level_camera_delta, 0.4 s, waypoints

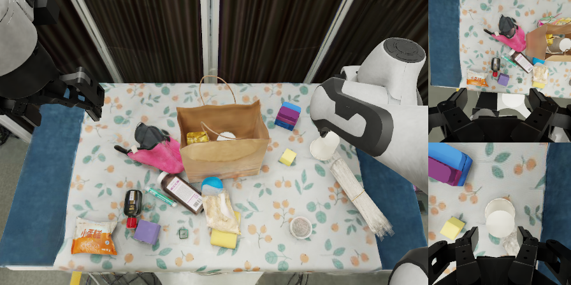R 320 732 348, 0 100 -1, 100 0 1, 54. L -234 396 218, 1 100 0, 100 0 8, 85. Camera 860, -1 92 40, 100 2 0

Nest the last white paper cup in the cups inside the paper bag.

R504557502500501500501 L500500500500500500499
